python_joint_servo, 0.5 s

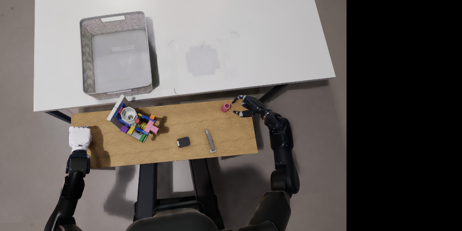R joints -22 -38 8 36 -12 -14 31, 451 -338 -44, 11 91 -39, 99 -12 1, 35, tips -55 87 161, -59 140 173, -48 91 112, -66 101 104, -85 106 97. L joints -15 38 -17 -15 77 8 -52, 415 334 -8, 9 32 -94, 97 -23 2, 67, tips -5 81 164, -6 166 169, 13 109 112, 26 107 111, 47 108 113. Camera 208 -24 1061, 22 -3 -97, -16 -99 -1
right.servo_j([-0.379, -0.663, 0.132, 0.624, -0.202, -0.243, 0.546])
right.gripper.move(0.035)
right.move_thumb(-0.055, 0.087, 0.161)
right.move_index(-0.059, 0.140, 0.173)
right.move_middle(-0.048, 0.091, 0.112)
right.move_ring(-0.066, 0.101, 0.104)
right.move_little(-0.085, 0.106, 0.097)
left.servo_j([-0.260, 0.669, -0.300, -0.264, 1.353, 0.137, -0.916])
left.gripper.move(0.067)
left.move_thumb(-0.005, 0.081, 0.164)
left.move_index(-0.006, 0.166, 0.169)
left.move_middle(0.013, 0.109, 0.112)
left.move_ring(0.026, 0.107, 0.111)
left.move_little(0.047, 0.108, 0.113)

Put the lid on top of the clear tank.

right.gripper.move(0.041)
right.move_thumb(-0.055, 0.087, 0.160)
right.move_index(-0.059, 0.140, 0.172)
left.servo_j([-0.268, 0.621, -0.287, -0.227, 1.460, 0.101, -0.927])
left.gripper.move(0.073)
left.move_thumb(-0.005, 0.082, 0.164)
left.move_index(-0.006, 0.165, 0.170)
